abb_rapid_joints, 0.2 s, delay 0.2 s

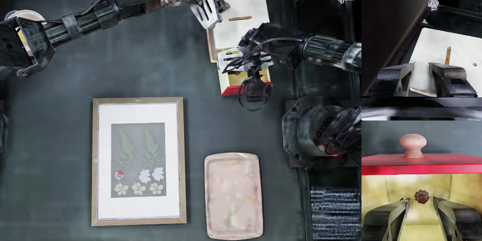R joints -40 -2 43 1 47 -136, 180 -249 30, 1 1 -100, -11 99 1, 34. L joints 28 52 -47 -7 32 9, 328 -198 122, 30 -73 -62, -93 -38 -1, 24. Camera -79 -55 810, 14 -4 -99, -1 -100 4
T_ROB_R: MoveAbsJ [-39.7,-1.7,42.8,0.6,46.8,-135.7], vmax, fine, tool0;
T_ROB_R: g_MoveTo 33.8;
T_ROB_L: MoveAbsJ [28.1,52.5,-46.6,-7.1,32.2,9.0], vmax, fine, tool0;
T_ROB_L: g_MoveTo 23.9;

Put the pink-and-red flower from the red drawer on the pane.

T_ROB_R: MoveAbsJ [-39.5,-1.3,43.9,0.7,46.0,-135.8], vmax, fine, tool0;
T_ROB_R: g_MoveTo 34.0;
T_ROB_L: MoveAbsJ [28.2,53.3,-47.8,-6.5,34.2,8.1], vmax, fine, tool0;
T_ROB_L: g_MoveTo 23.8;
